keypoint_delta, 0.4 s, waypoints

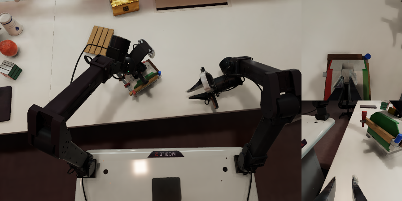R 156 817 310, -92 32 -24, -25 -1 97, 21. L -30 763 402, 53 77 36, 59 -3 -80, 8. Camera 902, 0 95 33, 100 1 0

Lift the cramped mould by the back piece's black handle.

R500500500501501495499501504 L475481533494487534501485519
